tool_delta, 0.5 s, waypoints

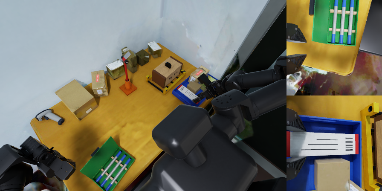R 383 954 625, -26 92 28, 73 0 69, 56. L -333 782 119, 7 100 -4, -54 0 -84, 27. Camera 1002, 0 83 56, 100 0 0

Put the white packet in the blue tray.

R489500518500499500459 L500500500500500500499
